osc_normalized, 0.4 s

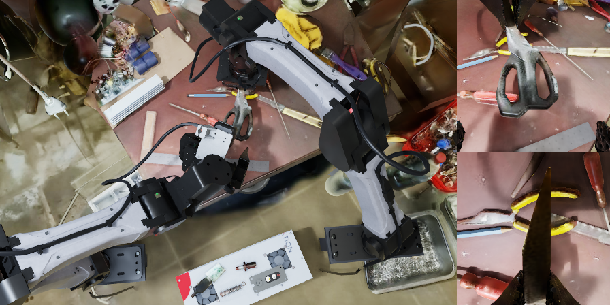R 371 -45 87, 3 -1 -100, -22 -98 1, 16. L 223 7 126, 68 -44 -59, -49 -87 7, 93. Camera 8 17 898, 25 -2 -97, -9 -100 0

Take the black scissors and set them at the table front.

[0.006, -0.001, 0.000, 0.001, -0.008, 0.003, 1.00, 0.070, -0.056, -0.073, 0.049, 0.037, 0.025, -1.00]
